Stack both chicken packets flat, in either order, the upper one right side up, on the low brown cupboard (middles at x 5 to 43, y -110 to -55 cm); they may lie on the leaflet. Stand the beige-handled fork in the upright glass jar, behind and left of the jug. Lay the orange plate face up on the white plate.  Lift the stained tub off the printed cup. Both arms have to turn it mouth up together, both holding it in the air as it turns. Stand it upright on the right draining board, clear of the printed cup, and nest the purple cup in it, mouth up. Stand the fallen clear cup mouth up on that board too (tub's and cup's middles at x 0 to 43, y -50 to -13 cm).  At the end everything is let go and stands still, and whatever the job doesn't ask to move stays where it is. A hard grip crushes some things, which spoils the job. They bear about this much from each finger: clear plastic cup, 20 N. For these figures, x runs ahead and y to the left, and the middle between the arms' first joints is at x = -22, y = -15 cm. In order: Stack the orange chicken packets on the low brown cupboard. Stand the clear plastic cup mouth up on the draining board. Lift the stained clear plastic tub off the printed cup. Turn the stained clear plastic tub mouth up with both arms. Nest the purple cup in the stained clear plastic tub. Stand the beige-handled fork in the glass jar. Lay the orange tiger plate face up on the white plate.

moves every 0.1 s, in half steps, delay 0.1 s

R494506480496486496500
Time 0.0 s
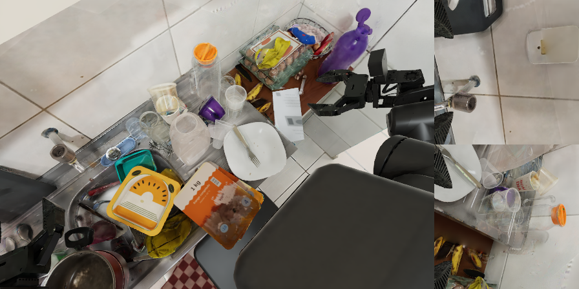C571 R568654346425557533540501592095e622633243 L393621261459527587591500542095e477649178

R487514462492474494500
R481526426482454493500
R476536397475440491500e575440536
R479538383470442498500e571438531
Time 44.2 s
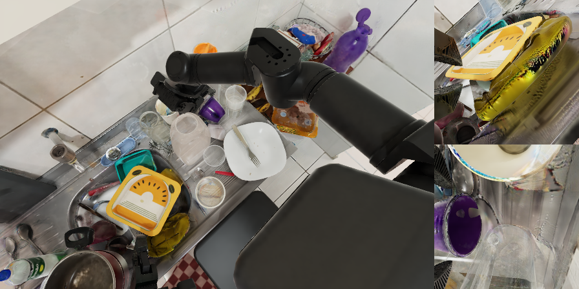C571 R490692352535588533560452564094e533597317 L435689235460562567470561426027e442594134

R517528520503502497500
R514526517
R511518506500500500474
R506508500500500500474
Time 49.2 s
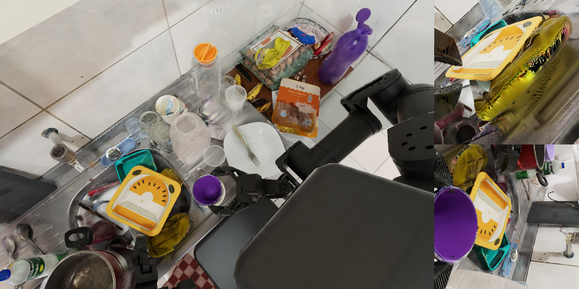C571 R486679271409541504504501600086e609616316 L435689235460562567470561426027e442594134

R500500494499498499508e507506493
R501502496499500499505
hold
R501502496
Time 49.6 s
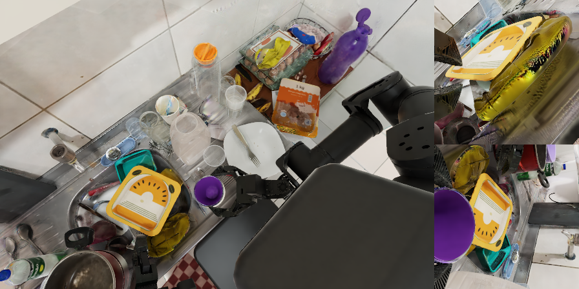C571 R486679270409541503504501600094e609617315 L435689235460562567470561426027e442594134

hold
hold
hold
hold
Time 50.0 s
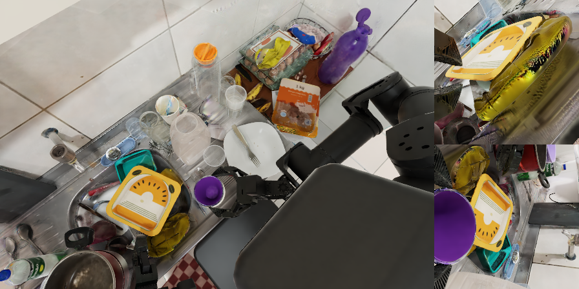C571 R486679270409541503504501600094e610616315 L435689235460562567470561426027e442594134

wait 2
R517488500
R534474500
R559460500
R572450502
R576460526517478500490
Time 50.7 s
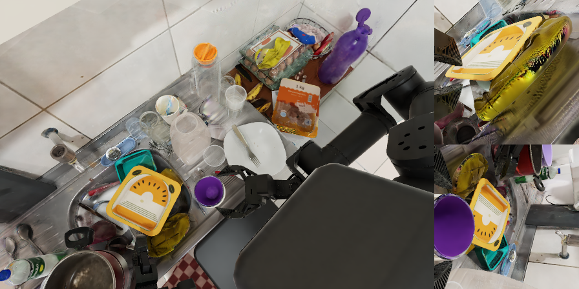C571 R494673269408540502503501600094e616609315 L435689235460562567470561426027e442594134

R575472550535456502490
R556496585549448502483
R536514594552442499487
R521520598554438495485
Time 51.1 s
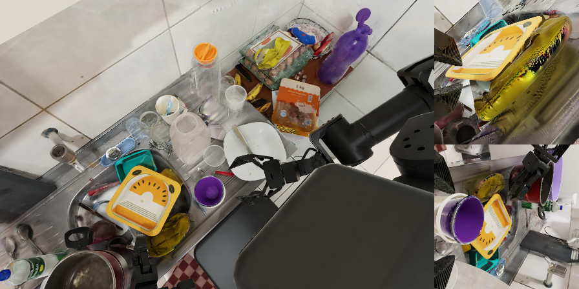C571 R506669275411541480470478593082e627591316 L435689235460562567470561426027e442594134

R514518599554438495490
R509514598552438490486
R509518598552438485490
R502510593551438483486
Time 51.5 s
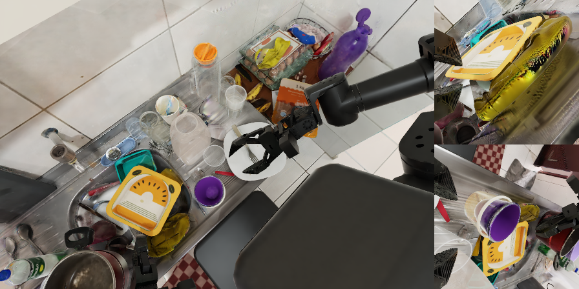C571 R512675292430559459430455555067e625586319 L435689235460562567470561426027e442594134

R501510592548440480490
R500508591548440478487e445536529
R500508588550442473491e433542529
R500510576547444471487
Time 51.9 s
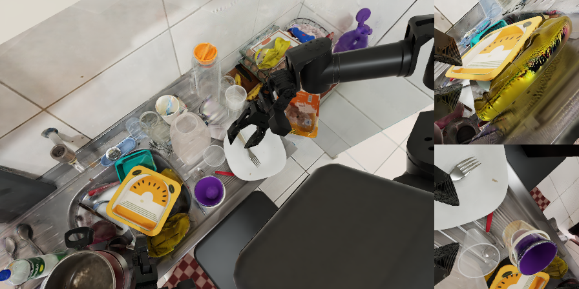C571 R516679310463584460408460502053e615590324 L435689235460562567470561426027e442594134

R500510571545444469491
R494502565540452472490
R495502552534458475493
R496500538526470480494
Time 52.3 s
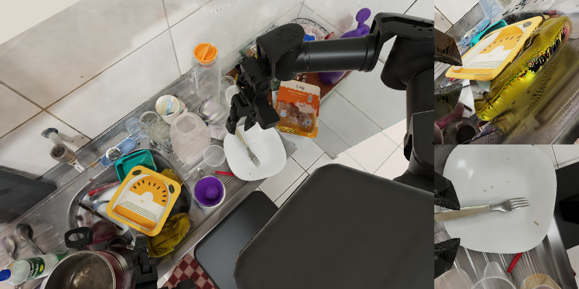C571 R519682324496598480409489459041e601596330 L435689235460562567470561426027e442594134

R494498525518480487500
R496498513509490494500
hold
hold
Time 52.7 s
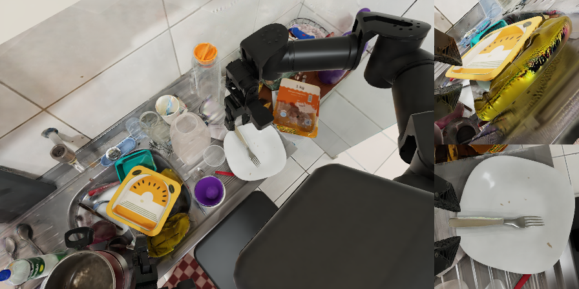C571 R519682329506599491414500448037e593597331 L435689235460562567470561426027e442594134

hold
hold
R501512499
R503526497
R504540496
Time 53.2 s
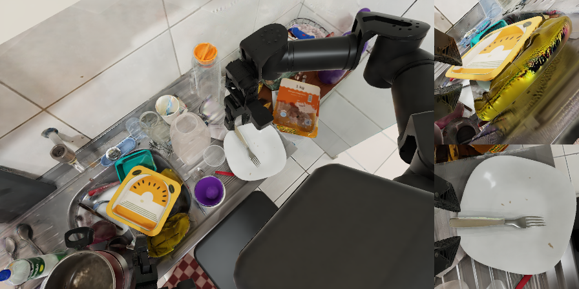C571 R518683329506599492415501448037e593597331 L435689235460562567470561426027e442594134

R504546493
R506546492
R506546492
R506540494
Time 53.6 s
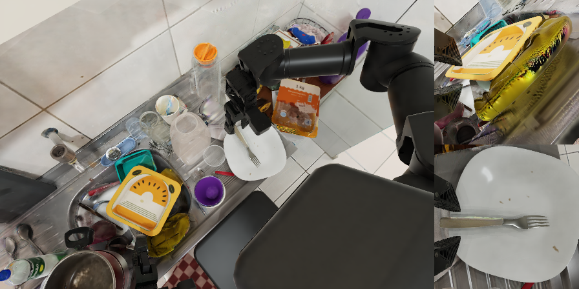C571 R519692329506599492415501448037e592600331 L435689235460562567470561426027e442594134

R506534494
R503520494500500500463
R503508494500500500463
R500502497499500501473
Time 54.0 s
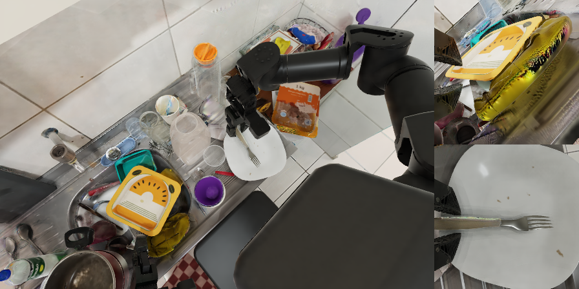C571 R520697328506599492415501448023e591602330 L435689235460562567470561426027e442594134

R501502499500502500483
R503502500500502500483
R503502500500500500483
R504478501
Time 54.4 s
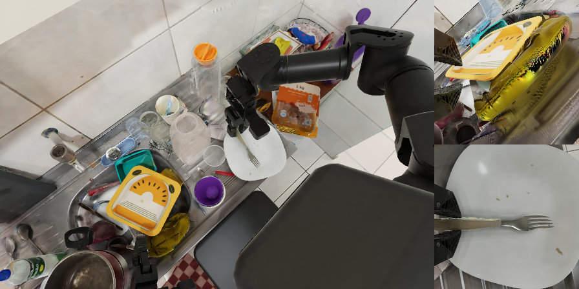C571 R519697328505599491415500448018e591602330 L435689235460562567470561426027e442594134

R501456501
R496446504
R494450506e511492500
R497470506e507500499
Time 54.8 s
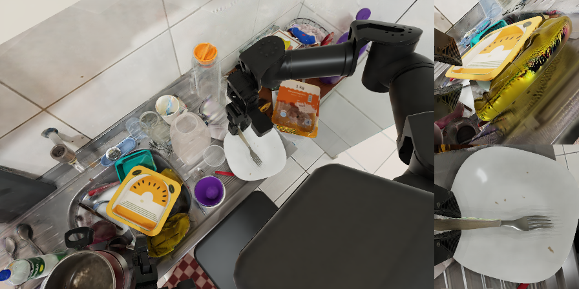C571 R520690327506599491415501448018e593600330 L435689235460562567470561426027e442594134

R497490500
hold
hold
hold
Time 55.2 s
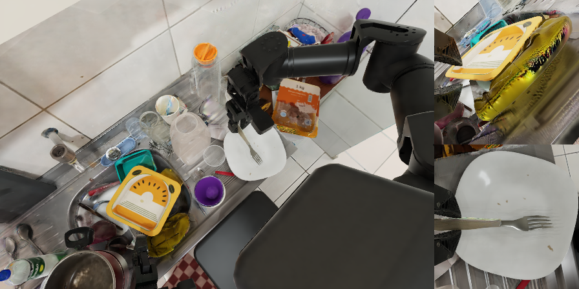C571 R520687328506599491415500448018e594599330 L435689235460562567470561426027e442594134

R483484503503494508490
R466470505507486516490
R438440514517472531490
R418416517522460543490
R409400522524458544490
